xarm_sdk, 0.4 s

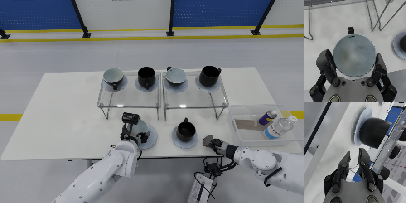R 426 -218 42, 57 59 -58, 31 50 81, 24. L 476 111 85, 77 -15 -62, -18 -98 1, 114. Camera 157 31 780, 57 1 -82, -1 -100 -2
right.set_servo_cartesian([425.6, -218.2, 41.9, 125.5, 5.8, 140.1])
right.set_gripper_position(167)
left.set_servo_cartesian([475.8, 111.2, 84.9, 179.2, -51.7, -10.0])
left.set_gripper_position(809)

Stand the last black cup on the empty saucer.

right.set_gripper_position(158)
left.set_servo_cartesian([477.7, 88.6, 72.3, 179.3, -52.1, -10.6])
left.set_gripper_position(517)
